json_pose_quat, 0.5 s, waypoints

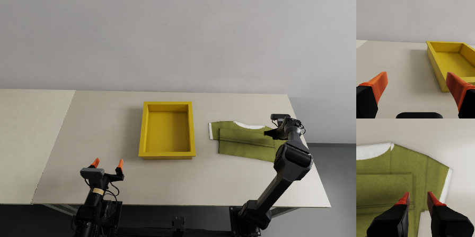R 409 -528 64, 26 -22 -94, -10 -97 20, 31. L 178 298 173, 97 -3 -23, -2 -100 7, 100. Camera -138 0 996, 56 1 -83, 5 -100 2
{"right": {"position": [0.409, -0.528, 0.064], "rotation": [0.106, 0.984, -0.038, 0.138], "gripper": 0.031}, "left": {"position": [0.178, 0.298, 0.173], "rotation": [0.031, 0.784, 0.014, 0.620], "gripper": 0.100}}

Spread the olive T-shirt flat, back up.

{"right": {"position": [0.425, -0.428, 0.067], "rotation": [-0.016, 0.963, 0.264, 0.059], "gripper": 0.036}}
